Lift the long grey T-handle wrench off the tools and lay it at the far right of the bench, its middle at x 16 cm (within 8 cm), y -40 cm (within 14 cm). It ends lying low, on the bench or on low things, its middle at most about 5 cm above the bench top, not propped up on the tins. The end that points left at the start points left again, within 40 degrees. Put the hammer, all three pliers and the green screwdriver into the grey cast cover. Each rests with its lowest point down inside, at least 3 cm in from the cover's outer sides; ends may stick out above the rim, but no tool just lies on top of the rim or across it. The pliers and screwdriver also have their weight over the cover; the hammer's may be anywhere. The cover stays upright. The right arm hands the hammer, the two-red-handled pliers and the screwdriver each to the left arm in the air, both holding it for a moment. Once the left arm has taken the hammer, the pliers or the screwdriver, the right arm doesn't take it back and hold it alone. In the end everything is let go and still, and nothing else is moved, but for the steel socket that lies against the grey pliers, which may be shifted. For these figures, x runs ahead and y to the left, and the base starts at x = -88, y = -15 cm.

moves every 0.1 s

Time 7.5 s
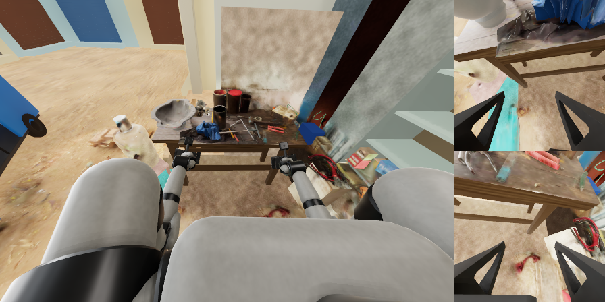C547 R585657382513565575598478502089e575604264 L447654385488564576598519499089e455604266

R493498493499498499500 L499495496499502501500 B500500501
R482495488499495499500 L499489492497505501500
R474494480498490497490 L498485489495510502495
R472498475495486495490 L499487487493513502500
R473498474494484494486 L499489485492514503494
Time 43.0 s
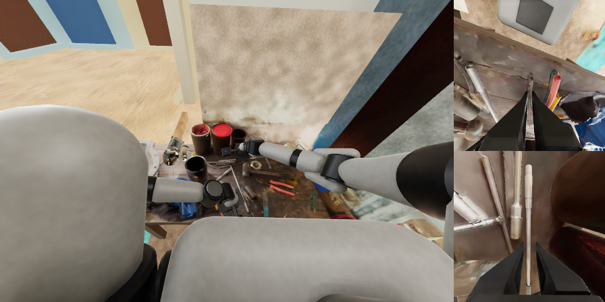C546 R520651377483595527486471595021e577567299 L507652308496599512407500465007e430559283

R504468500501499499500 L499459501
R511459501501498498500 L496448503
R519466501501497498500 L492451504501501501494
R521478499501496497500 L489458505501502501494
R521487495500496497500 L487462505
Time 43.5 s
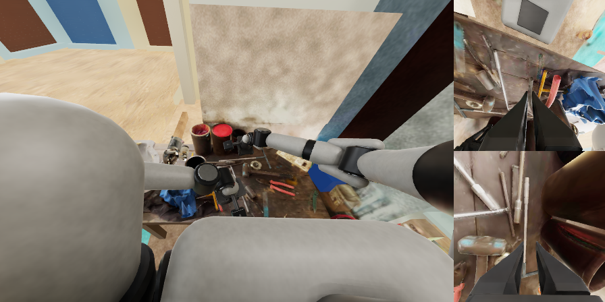C546 R524639375483595525481472594021e584560298 L505631308496599511406500466007e425546281

R513491495500497498500 L491473503
R514489497500497499500 L487475504501501500494e494466492
R516489495500495499500 L481472501e492458486
R520491492500495498500 L478464504501502500494
R516493496500497498500 L485475505
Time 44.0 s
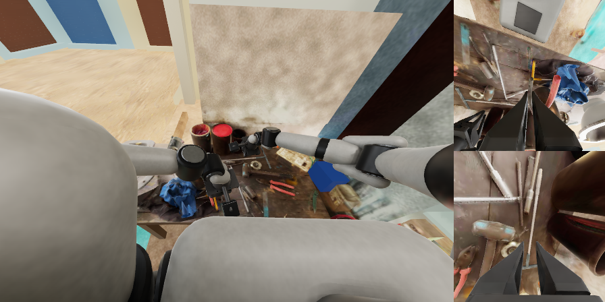C546 R530636372484596523474474593021e591555296 L497617308496599510405499468007e420530274

R518494493500496498505 L481480504
R523493488500494498505 L476480502500501500494e496465475
R532494486499493497500 L467479506501501500494e497461469
R535495487499493496500 L465481509502502500494
R532494486500493497500 L461489508
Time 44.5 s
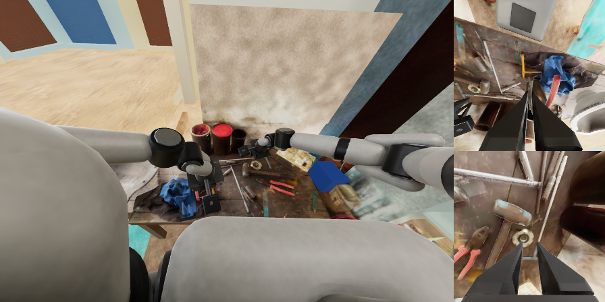C546 R540635365485597518463477590025e599550291 L485610308497600509404500472007e418517262

R530494485500493497500 L462491507500500500494
R531495486500494497500 L461493509500500500494
R532495487500493497500 L461496508500501500494
R530495487500493497505 L462498508e503488484
R531494487500493497505 L462499509501501501494e503490487
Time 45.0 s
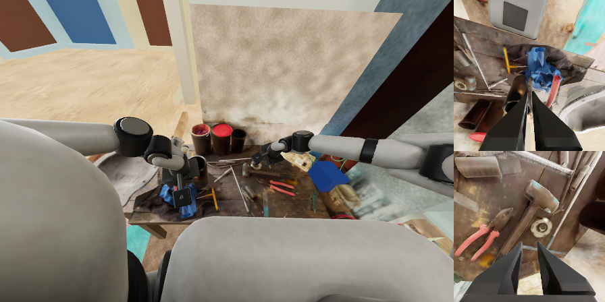C546 R553635356486598513452482586028e606543284 L467609311498600507404500473007e417511252

R531494487500493497505 L463497510
R531494487500493497500 L464498510501502500494
R531494487500493497500 L462498509
R529494487500493498500 L460499509501501501494
R529494487501493498500 L463500507
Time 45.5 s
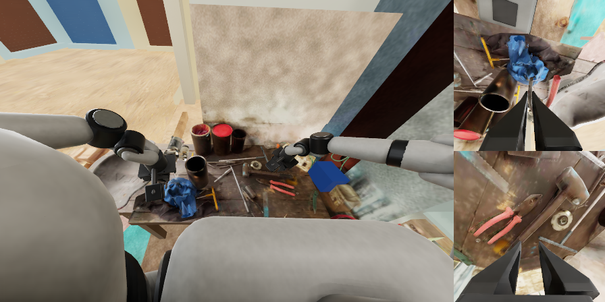C546 R566634348489599508441487580031e611537278 L449609315498600508403500477007e417509249

R530495486501493497500 L463501507500501500494
R530495486500493497500 L463501507500501500494
R529494487500493497500 L463500507500502500494
R530494488500493497500 L463501506
R531495486500493498500 L462501507500501500494
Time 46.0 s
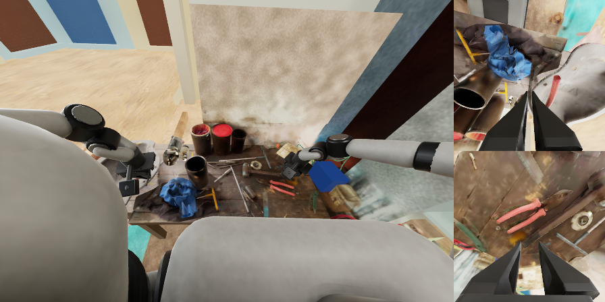C546 R578634339492600505430491571031e614532272 L431610318499600508402500479007e417510250

R531496486500493498500 L463501507499501500494
R533498486500494497500 L465501507499502500494
R532500487500494497500 L467504508
R531501487500494497500 L468506507500502500494
R531504486500494497500 L468511507499502500494
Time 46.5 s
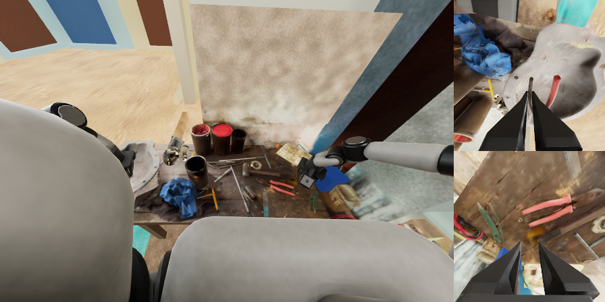C546 R592635332495600503422495562031e616529267 L412612321498600507402500481007e416513254

R530506484499493497500 L470514508499502500494
R529510483499493498500 L476522509
R527511484499494498500 L480527508499502499494
R525512486499495498500 L487529507
R520510488499496499500 L493526509
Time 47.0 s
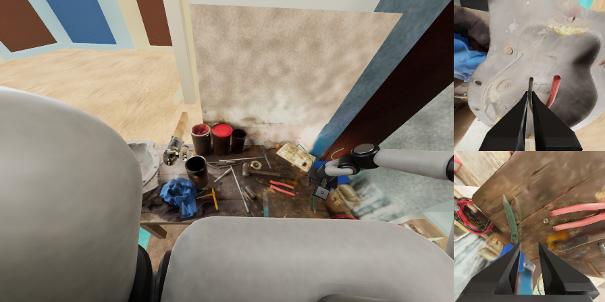C546 R603641325499600500415499553031e617530266 L401623323499600504401499483007e415521262

R516508490500497499500 L498521508
R510503495 L499511507
R510503496 L499509505
R510504496 L498509506
R510504495 L498509507
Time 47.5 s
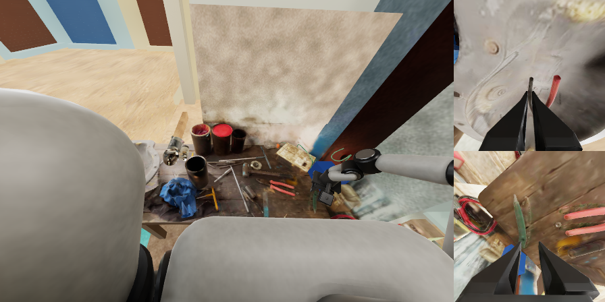C546 R607644322500600500414500551031e617531265 L400630324499600504401500484007e415525266

R508502497 L500508506
R509501497 L500507505
R508501497 L500505507e497508501
R507501498 L499505506e497508500
R508501498 L499507501
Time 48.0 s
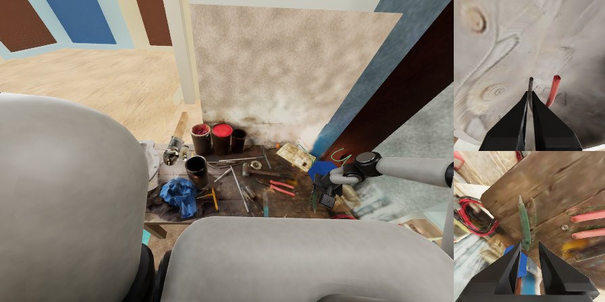C546 R609647321500600500414500551031e617532265 L400633327500600506401501484007e415529268

R507500499 L497506497
R504498500 L499502500
R503497501
R503497501 L499499501
R503497501 L498499502
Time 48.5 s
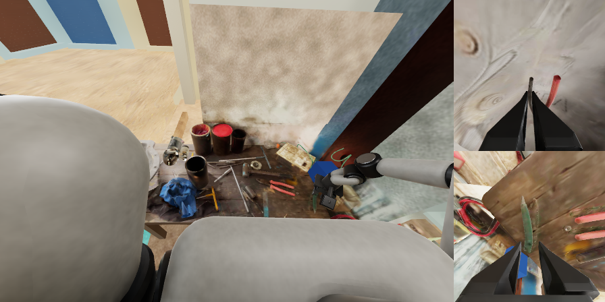C546 R610647320500600499414500551031e617532265 L400635325500600504401501484007e415530268

R503497501 L499499501
R502498501 L499499502
R501498501 L500499502
L500499502
hold
